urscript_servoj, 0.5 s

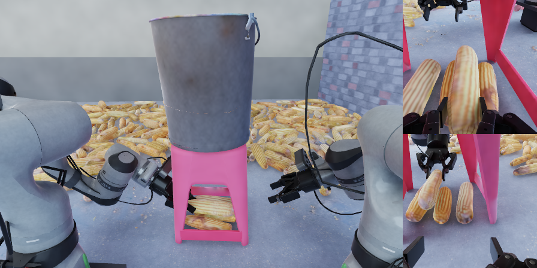R joints 90 -78 -129 -148 -41 167 -85, 422 -204 102, 21 82 -53, 97 -25 -1, 88. L joints -116 -83 128 -136 30 159 97, 390 64 65, -16 -85 -51, -98 19 0, 46. Camera -415 4 617, 94 4 -33, 4 -100 0
servoj([1.5663, -1.3607, -2.2478, -2.5782, -0.7133, 2.9206, -1.4861]) # right
rq_move(0) # right
servoj([-2.0205, -1.4463, 2.2359, -2.3672, 0.5157, 2.7703, 1.6868]) # left
rq_move(123) # left

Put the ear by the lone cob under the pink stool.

servoj([-2.0278, -1.4349, 2.2357, -2.3698, 0.4772, 2.7778, 1.7138]) # left
rq_move(92) # left
